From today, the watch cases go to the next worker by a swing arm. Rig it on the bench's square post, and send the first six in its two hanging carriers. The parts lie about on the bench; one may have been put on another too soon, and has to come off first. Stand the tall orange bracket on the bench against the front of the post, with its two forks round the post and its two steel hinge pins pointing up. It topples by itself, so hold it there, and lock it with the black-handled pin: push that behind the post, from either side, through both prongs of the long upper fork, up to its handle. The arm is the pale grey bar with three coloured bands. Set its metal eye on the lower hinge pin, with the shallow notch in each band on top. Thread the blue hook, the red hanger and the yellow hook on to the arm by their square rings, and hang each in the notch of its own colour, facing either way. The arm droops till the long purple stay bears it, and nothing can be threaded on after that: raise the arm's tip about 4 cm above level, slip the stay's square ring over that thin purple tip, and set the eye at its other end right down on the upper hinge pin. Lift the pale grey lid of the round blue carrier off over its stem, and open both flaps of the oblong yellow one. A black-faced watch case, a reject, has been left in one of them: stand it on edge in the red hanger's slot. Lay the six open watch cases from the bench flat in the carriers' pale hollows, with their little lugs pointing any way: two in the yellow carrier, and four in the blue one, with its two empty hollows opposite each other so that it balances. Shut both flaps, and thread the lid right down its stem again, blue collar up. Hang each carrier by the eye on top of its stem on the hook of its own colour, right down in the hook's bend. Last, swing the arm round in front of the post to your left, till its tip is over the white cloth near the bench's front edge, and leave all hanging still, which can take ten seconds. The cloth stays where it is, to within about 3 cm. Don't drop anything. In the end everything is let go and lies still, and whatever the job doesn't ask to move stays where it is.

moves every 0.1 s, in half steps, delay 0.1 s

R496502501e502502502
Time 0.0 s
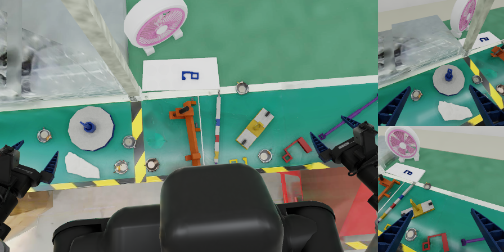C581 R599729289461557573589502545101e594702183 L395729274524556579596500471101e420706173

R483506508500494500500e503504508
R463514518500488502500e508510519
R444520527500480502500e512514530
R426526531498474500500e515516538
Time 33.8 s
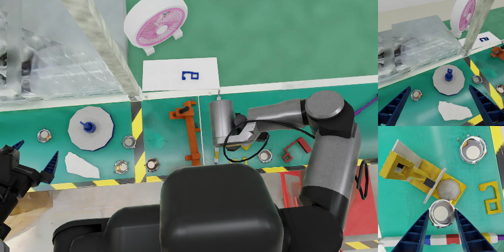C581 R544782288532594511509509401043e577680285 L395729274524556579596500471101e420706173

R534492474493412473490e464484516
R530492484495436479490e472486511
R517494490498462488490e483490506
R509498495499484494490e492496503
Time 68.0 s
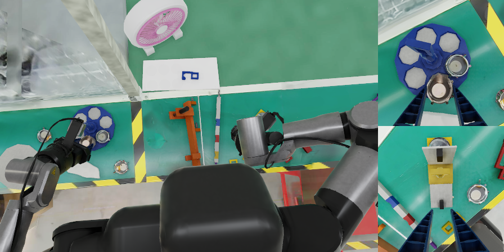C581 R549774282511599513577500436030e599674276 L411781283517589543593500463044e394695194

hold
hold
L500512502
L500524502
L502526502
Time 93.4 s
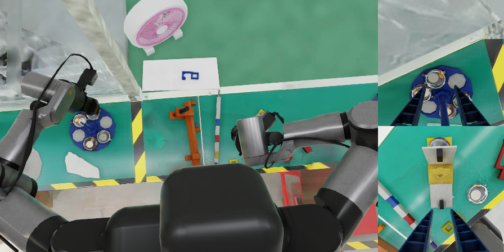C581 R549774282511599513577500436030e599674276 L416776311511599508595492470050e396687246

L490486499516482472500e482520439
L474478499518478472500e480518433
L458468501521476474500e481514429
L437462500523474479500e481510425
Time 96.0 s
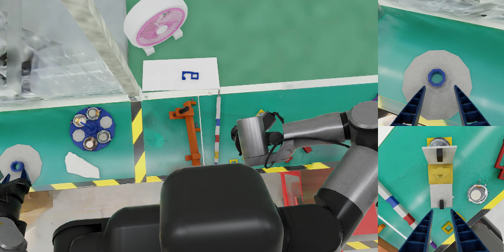C581 R549774282511599513577500436030e599674276 L353779257473570566592500539050e419706173

hold
hold
hold
L497510508500500500506
L492518515500500500506
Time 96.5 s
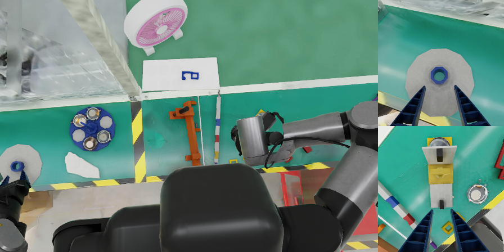C581 R549774282511599513577500436030e599674276 L352779256472570565592500540051e420706173

L491522521
L493520521
L496512514
L494514513
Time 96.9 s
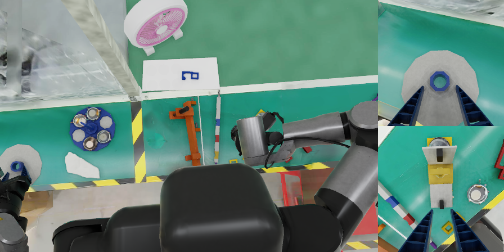C581 R549774282511599513577500436030e599674276 L351783259472570565592500540055e418708177

L492518517
L493520523
L493520523
L496514516
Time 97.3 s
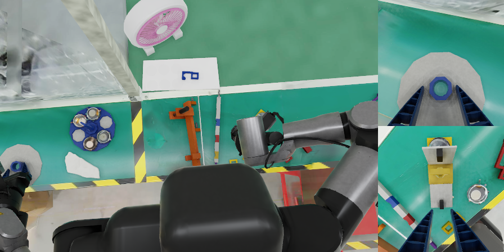C581 R549774282511599513577500436030e599674276 L349786262472570565592500540055e416710181

L499506506500500500460
L500500502500500500460
L502500500500500500460
L502500500500500500465
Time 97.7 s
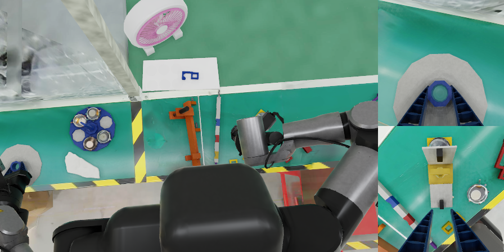C581 R549774282511599513577500436030e599674276 L348787264472570565592500540036e416710183

L500502500500500500464
L500502500500500500464
L502456500
L502410500
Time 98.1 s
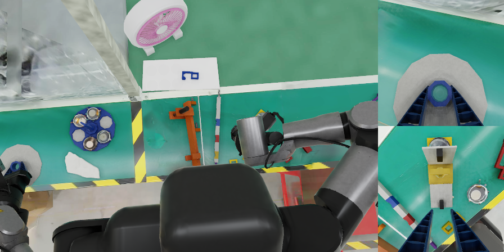C581 R549774282511599513577500436030e599674276 L349786264472570565592499540036e416710182

L494388497
L494392497
L496392498
L496390498
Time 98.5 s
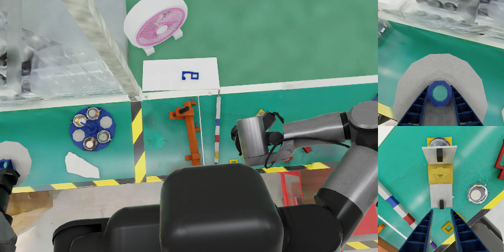C581 R549774282511599513577500436030e599674276 L349765264472570565592499540036e414702174

L496390498
L498390498
L498436498
L496480499
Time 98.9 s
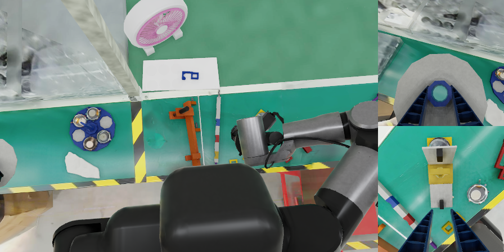C581 R549774282511599513577500436030e599674276 L349744264472570565592500540036e410694170

hold
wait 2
L517508512498506498490e497502506
L558528548498520498490e492512517
L615548591498540498490e490526533
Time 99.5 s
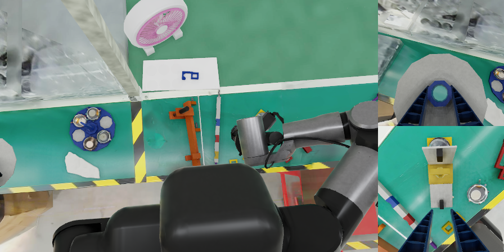C581 R549774282511599513577500436030e599674276 L351744266474571566593500537036e409694170

L667558616498556498490e486534547
L698554620500564498490e485536555
L708542607502564498490e487534557
L697528584504560501490e487530555
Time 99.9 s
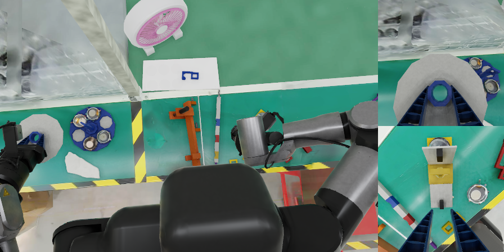C581 R549774282511599513577500436030e599674276 L385755288502572570600499498036e407700179

L662514557504550501490e490522545
L601506531504532501490e494512530
L541502513502512500490e498504512
L510500503
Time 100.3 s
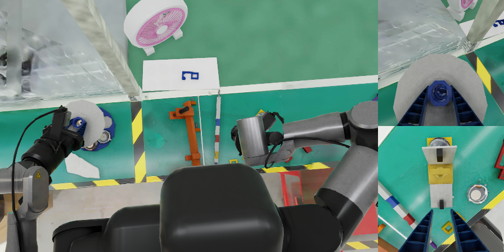C581 R549774282511599513577500436030e599674276 L413758298522570568595499469036e405704187

hold
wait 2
L500502500
L500506500
L500508500
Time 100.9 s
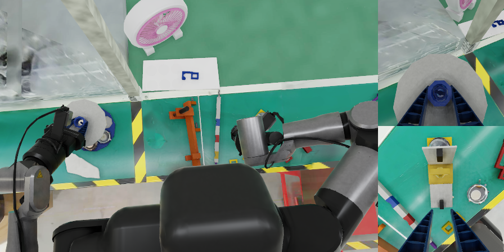C581 R549774282511599513577500436030e599674276 L413758298523570568595499469036e405704187

L502508500
L502506500
L500506500
L500508502
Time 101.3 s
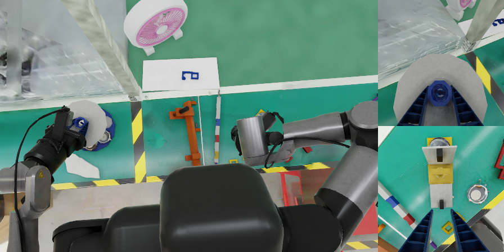C581 R549774282511599513577500436030e599674276 L413760298522570568595499469036e405704187

L502508502
L502508500
L500506500
hold
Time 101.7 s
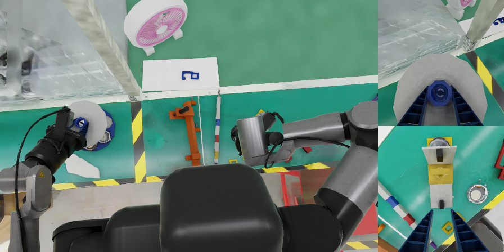C581 R549774282511599513577500436030e599674276 L413761298522570568595499469036e406705187

hold
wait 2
L502512500
L502524500
L500530500
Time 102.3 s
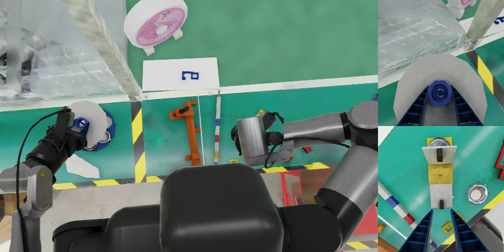C581 R549774282511599513577500436030e599674276 L413763298523570568595499469036e406705187

L500530500
L500528500
L502528500
L502528500
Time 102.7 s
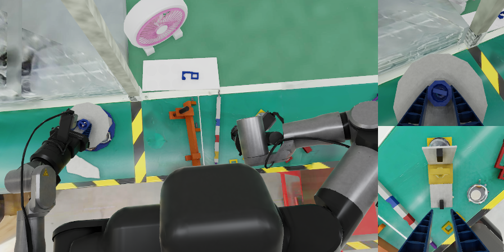C581 R549774282511599513577500436030e599674276 L413769298522570568595500469036e408707188

L502522500
L500522500
L500524500
L502528500
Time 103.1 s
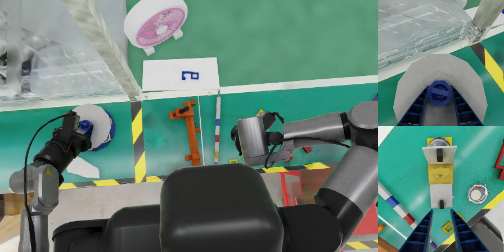C581 R549774282511599513577500436030e599674276 L413774298522570568595500469036e409709189

L502528500
L502530500
L502528500
L502526500
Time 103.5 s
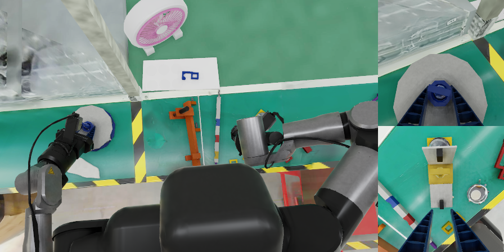C581 R549774282511599513577500436030e599674276 L413780298522570568595500469036e411710190

L502520500
L500512500
hold
L500500500500500500514
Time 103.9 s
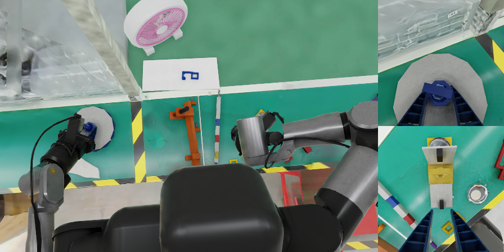C581 R549774282511599513577500436030e599674276 L413783298522570568595499469036e411711191

L502500500500500500514
L502500500500500500512
hold
hold
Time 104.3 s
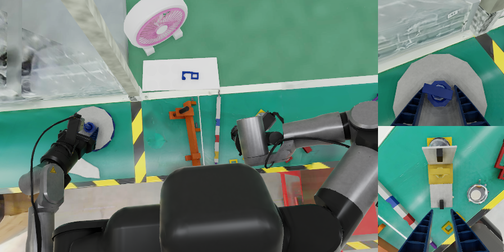C581 R549774282511599513577500436030e599674276 L413783298522570568595500469049e411711190

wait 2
L493464479
L487428460
L484450470
L492486487
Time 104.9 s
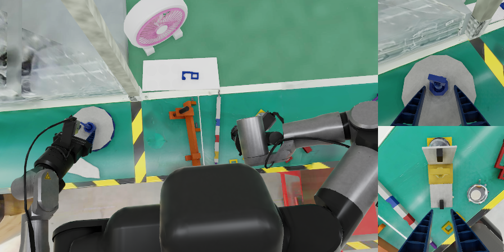C581 R549774282511599513577500436030e599674276 L412775294523570568595499469049e410708186

L499500496
hold
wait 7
R492500499500500502500e500502500
R470502494499506508500e496514498
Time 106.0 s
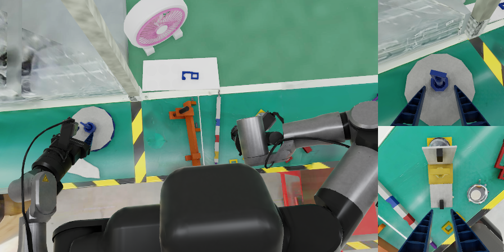C581 R549774283511599513577500436030e599676275 L412774293522570568595499469049e409707185

R437504486500514518500e491532495
R410506478499522526500e487548490
R385502469496530534500e484562486
R363492466491538541500e479572477
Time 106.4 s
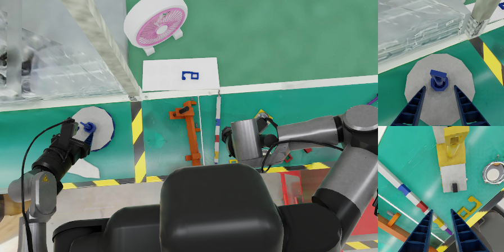C581 R535775280499599512567510427030e597682274 L412774293522570568595499469049e409707185

R351480469488546547500e478582467
R349468479484556550500e476588455
R356456488479566552500e473590442
R372446506475574551500e473588430
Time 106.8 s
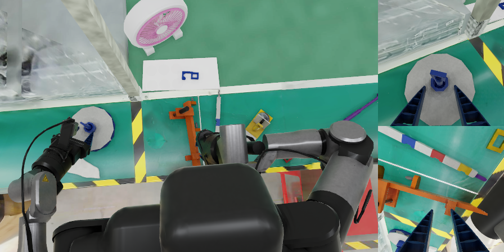C581 R505770276469595510530520407030e592698267 L412774293522570568595499469049e409707185

R394440523469580553500e470584420
R424440543465586550500e471576410
R456450559462588546500e468566403
R489462569460590541500e468556401
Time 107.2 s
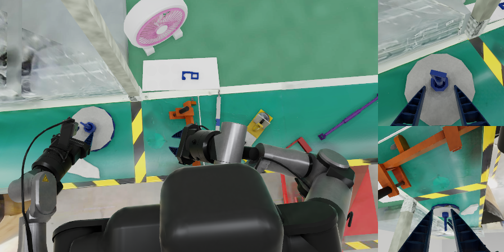C581 R485758283444581517467498406030e586713251 L412774293522570568595499469049e409707185

R523480575461588537500e468544401
R548496569463584534500e472534406
R565510561464578528500e473524412
R571518545469568520500e471516426
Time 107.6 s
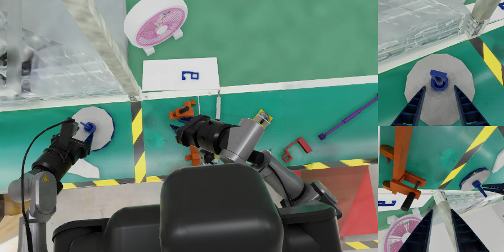C581 R490754297440573534424462447030e580722232 L412774293522570568595499469049e409707185

R568522533474556515500e476510438
R554522519480540512500e484506454
R535514510489524507500e491502473
R516508504496510501500e498500488
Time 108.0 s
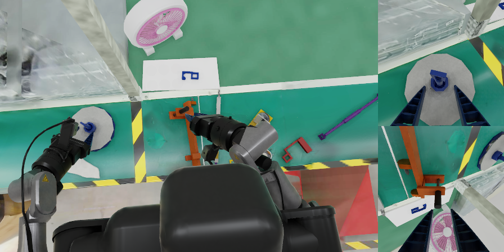C581 R502757303446573542416448484030e576724221 L412774293522570568595499469049e409707185

R504502502
hold
hold
hold
R493508505500500500510
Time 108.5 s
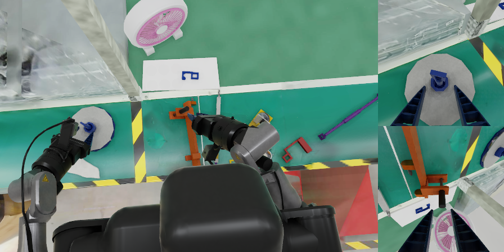C581 R503758304447573543416447487030e575724220 L412774293522570568595499469049e409707185

R487518510500500500510
R482520512500500502506e510498519
R482520512e515496524
R487524510
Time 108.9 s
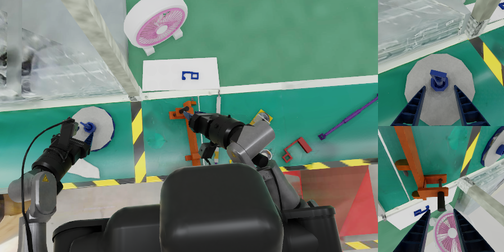C581 R501761306446573543417446488040e575724222 L412774293522570568595499469049e409707185

R485524510
R483522510
R482520512e501498522
R487512506e509496521
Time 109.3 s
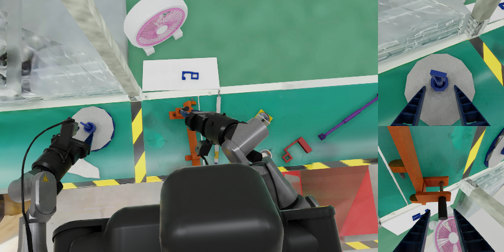C581 R498766308447573543417446487040e575725225 L412774293522570568595499469049e409707185

R498506502500498498460
R500502500500498498460
R502502500500498498475
R500502498500500500485
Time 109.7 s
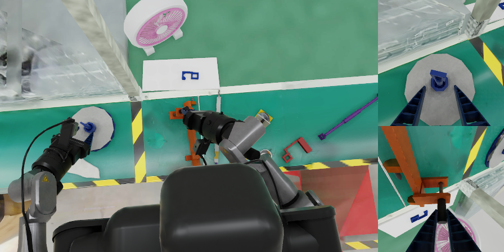C581 R497767309447573543417447487016e576724228 L412774293522570568595499469049e409707185

R500502498500500500485
R500502498500500500485
R506492499
R510484499
R516478502
R516478504
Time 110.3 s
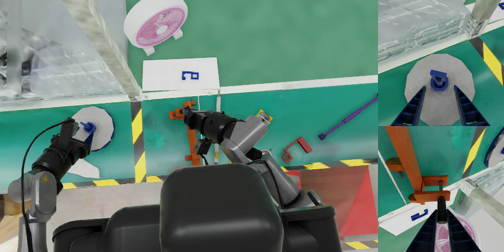C581 R498764309447573543417446487016e577724228 L412774293522570568595499469049e409707185

R516476504
R514476504
R514476504
R516478504
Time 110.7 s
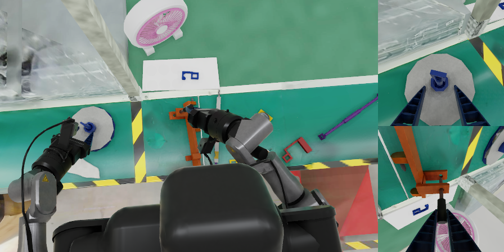C581 R501760309447573543417447487016e579723229 L412774293522570568595499469049e409707185

R516478504e523490513
R516476504e524490515
R514476502
R514476502
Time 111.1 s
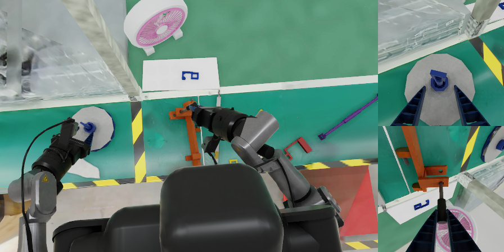C581 R504756310447573543417446487016e582722231 L412774293522570568595499469049e409707185

R514478504
R514478504
R510454503e524484529
R504432501e526478546
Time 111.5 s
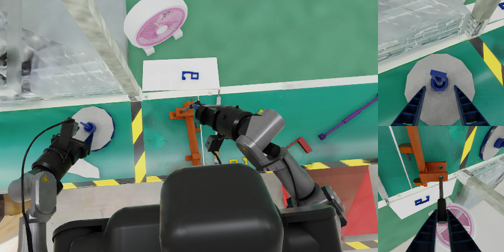C581 R506751310447573542417446488016e584720233 L412774293522570568595499469049e409707185

R499422504
R499424504
R499452504e517480538
R499482504e518484520
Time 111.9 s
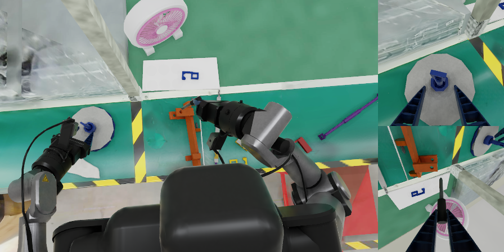C581 R506737311446573543417446488016e588717242 L412774293522570568595499469049e409707185

hold
hold
hold
R502502500498500500490e502498500
R509514509492508503490e502500500
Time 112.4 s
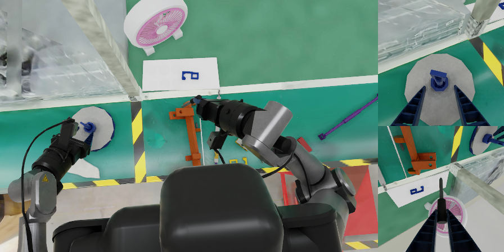C581 R506737310446573542417446487016e589716243 L412774293522570568595499469049e409707185

R524532521481518508490e500500498
R536546531470526512490e501502496
R548556538462536517490e501502496
R553562541455544522490e499502494
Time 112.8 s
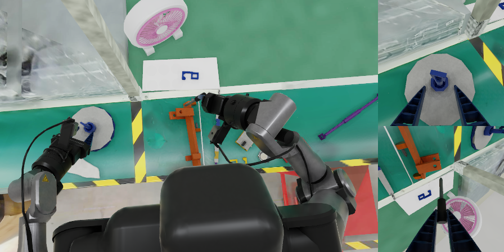C581 R511744315447576538420440508016e589716243 L412774293522570568595499469049e409707185

R563566540450550528490e499504492
R571568541447558534490e499504490
R578568540447564538490e501504490
R580564534447566540490e501504490
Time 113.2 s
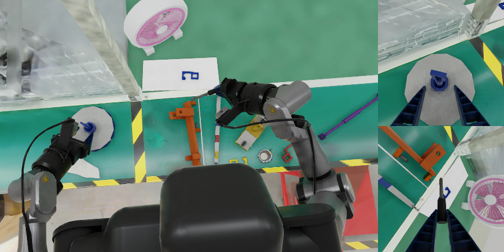C581 R526758324442575530453438563016e589716242 L412774293522570568595499469049e409707185

R583560531446568544490e499504492
R585556527450568546490e499504492
R586552521452568544490e499502490
R583548517456564543490e499502492
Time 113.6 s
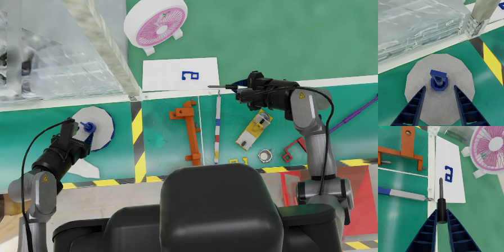C581 R540768329434568533503458591016e589716240 L412774293522570568595499469049e409707185

R575542514462560542490e499502492
R569538509467554536490e499502492
R558532503474542531490e499502494
R542522499481532524490e499502496
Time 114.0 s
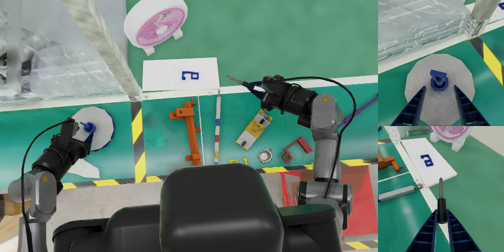C581 R555775332432558544548489587016e590717239 L412774293522570568595499469049e409707185

R524514499488520513490e499502496
R508506499495508505490e500502498
hold
hold
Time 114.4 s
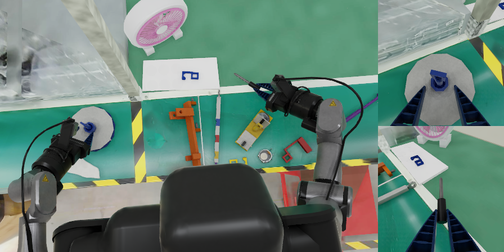C581 R559778332433556548558500581016e589717239 L412774293522570568595499469049e409707185

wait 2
R500512500
R500524500
R498530500
R498528502
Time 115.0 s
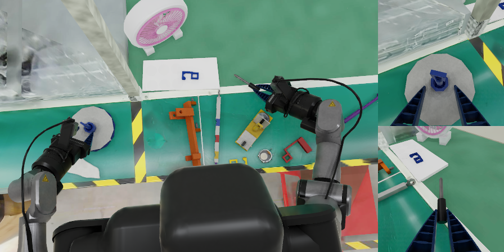C581 R560781332433556548559500581016e589717240 L412774293522570568595499469049e409707185

R498528502
R498526502
R498520502
R498510502500500500514
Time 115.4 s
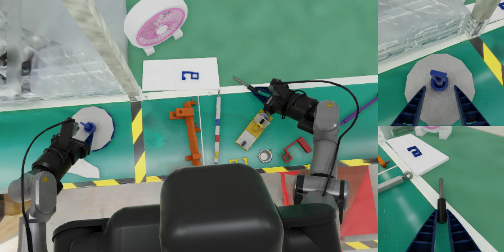C581 R560787332433556548559500581016e587717243 L412774293522570568595499469049e409707185

R498502502502500500514
R498500500502500500511
hold
hold
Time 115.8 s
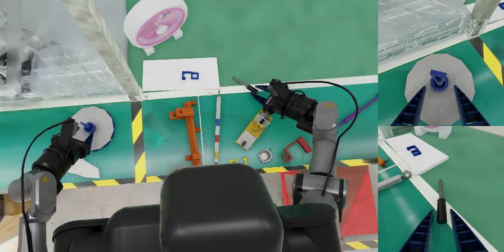C581 R559788332433556549559500581028e587717243 L412774293522570568595499469049e409707185

hold
hold
R511474491500500500512
R524450485500500500512
R535442478500498498506
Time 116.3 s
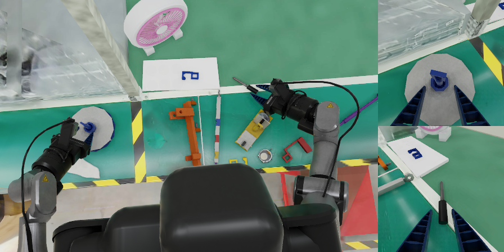C581 R560784331433555549559501581037e588717241 L412774293522570568595499469049e409707185

R533444476
R522466485
R509490493
R500500498
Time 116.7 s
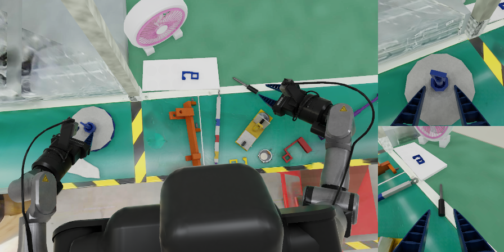C581 R565775328433556549559500581040e593716235 L412774293522570568595499469049e409707185

hold
hold
R496498501502496496500e502498502
R479494505507486489500e503496508
R456484511517470480500e506492517
